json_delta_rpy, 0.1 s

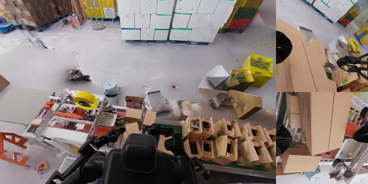R 354 -51 432, 33 62 -71, 87 10 49, 0. L 327 152 438, 65 -64 -42, -73 -36 -58, 0. Camera -78 -1 1472, 63 4 -78, 8 -100 1

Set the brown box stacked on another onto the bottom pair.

{"right": {"position": {"x": -3.0, "y": 6.7, "z": 0.6}, "rotation": {"roll": -1.1, "pitch": -0.3, "yaw": 1.9}}, "left": {"position": {"x": -6.4, "y": -1.3, "z": -2.5}, "rotation": {"roll": 1.3, "pitch": 0.1, "yaw": -0.9}}}
